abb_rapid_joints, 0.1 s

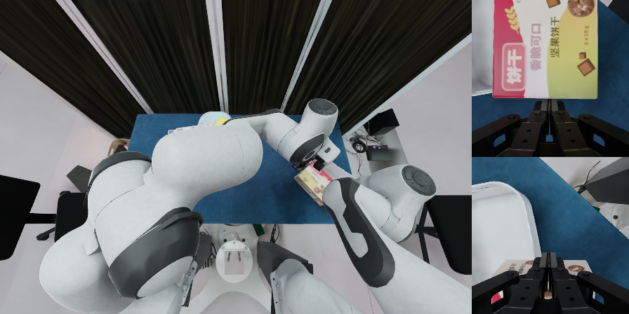R joints -30 -29 12 -165 8 137 63, 317 -363 178, 0 0 -100, -72 69 -1, 1. L joints -14 28 -34 -103 1 128 42, 435 -239 184, -15 -19 -97, -73 68 -2, 1. Camera 191 11 858, 35 4 -93, 11 -99 0
T_ROB_R: MoveAbsJ [-30.0,-28.6,11.7,-164.6,8.3,136.5,63.2], vmax, fine, tool0;
T_ROB_R: g_MoveTo 1.3;
T_ROB_L: MoveAbsJ [-14.0,27.6,-34.2,-103.3,1.4,128.3,42.4], vmax, fine, tool0;
T_ROB_L: g_MoveTo 1.4;

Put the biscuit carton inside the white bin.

T_ROB_R: MoveAbsJ [-29.5,-20.6,4.6,-158.5,9.7,139.1,52.1], vmax, fine, tool0;
T_ROB_R: g_MoveTo 0.4;
T_ROB_L: MoveAbsJ [-20.4,34.9,-31.9,-93.0,4.1,125.6,35.3], vmax, fine, tool0;
T_ROB_L: g_MoveTo 0.3;
